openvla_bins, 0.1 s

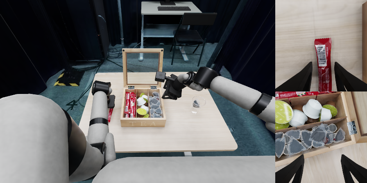R 137 5 687, -42 38 82, 23 -83 50, 57. L -159 83 802, 15 37 92, 99 -5 -14, 34. Base. Camera 653, 0 -70 -72

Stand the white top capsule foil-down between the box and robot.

112 131 128 124 128 123 166 125 123 122 129 129 131 98 128 128 128
